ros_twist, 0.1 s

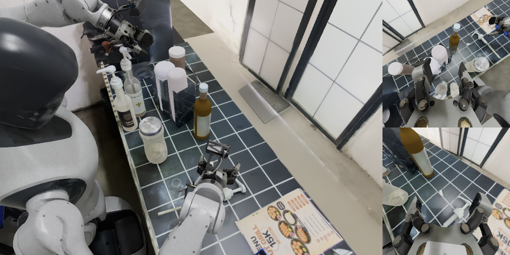R 507 -192 176, 60 68 -42, 73 -68 -4, 121. L 406 224 399, 68 -41 -60, -53 -85 -2, 61. Camera 261 -528 852, 25 59 -77, 92 -39 -1

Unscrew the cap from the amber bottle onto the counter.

right_twist: {linear: {x: 0.029, y: 0.128, z: -0.029}, angular: {x: 0.14, y: -0.12, z: 0.37}}
right_gripper: {position: 0.121}
left_twist: {linear: {x: 0.090, y: -0.092, z: -0.056}, angular: {x: 0.11, y: 0.18, z: -0.18}}
left_gripper: {position: 0.060}
